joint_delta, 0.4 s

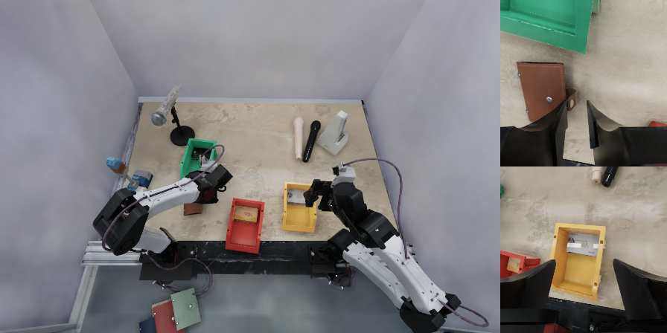R joints 34 23 36 -48 17 29, 172 -225 168, 80 20 -57, 7 -97 -24, 86. L joints -44 80 42 -39 -27 -44, 207 184 37, 45 18 -87, 10 -98 -15, 24. Camera -161 20 962, 48 -1 -87, 0 -100 1

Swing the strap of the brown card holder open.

L491509556449503478497
